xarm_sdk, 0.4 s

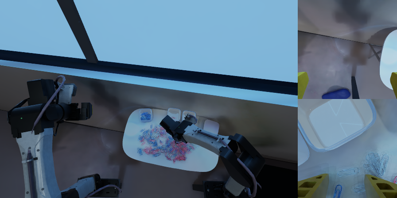R 292 -126 27, 40 -31 -86, -62 -79 0, 42. L 280 359 317, 48 2 -88, 3 -100 0, 94. Camera 27 55 898, 46 2 -89, 2 -100 -1
right.set_servo_cartesian([291.5, -126.5, 27.3, -180.0, -30.3, -38.2])
right.set_gripper_position(376)
left.set_servo_cartesian([280.3, 359.3, 316.8, -179.7, -28.7, 1.5])
left.set_gripper_position(850)

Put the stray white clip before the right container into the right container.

right.set_servo_cartesian([290.3, -129.5, 24.3, -180.8, -29.8, -37.7])
right.set_gripper_position(383)
left.set_servo_cartesian([280.4, 359.3, 317.0, -179.7, -28.8, 1.5])
